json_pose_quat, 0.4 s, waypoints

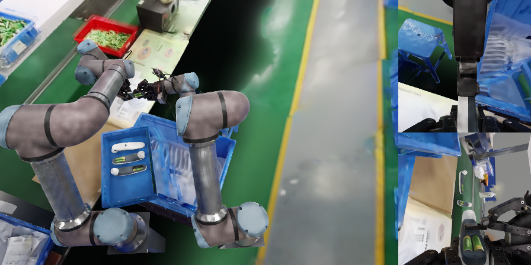R 635 228 238, 9 92 -37, 11 36 93, 36. L 637 270 224, -11 -35 -93, -99 13 7, 28. Camera -127 -50 1181, 49 -2 -87, -5 -100 0
{"right": {"position": [0.635, 0.228, 0.238], "rotation": [0.007, 0.069, 0.825, 0.561], "gripper": 0.036}, "left": {"position": [0.637, 0.270, 0.224], "rotation": [0.161, 0.652, -0.735, 0.097], "gripper": 0.028}}

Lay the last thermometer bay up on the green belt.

{"right": {"gripper": 0.000}, "left": {"position": [0.637, 0.269, 0.225], "gripper": 0.063}}
